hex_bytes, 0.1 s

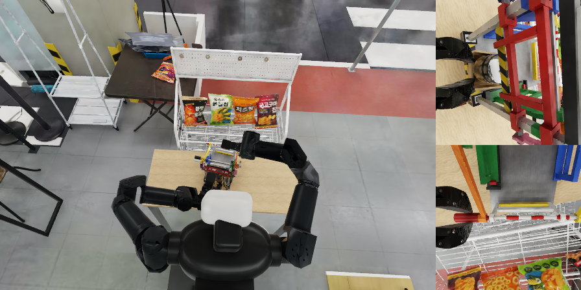R 179 1250 714, 4 90 44, 22 -44 87, 18. L 24 1307 538, 26 71 65, 93 -1 -36, 31. Camera 1408, 2 85 52, 100 -3 0

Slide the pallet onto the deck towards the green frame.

800800800800800800FFF8157F9811800800800AF0
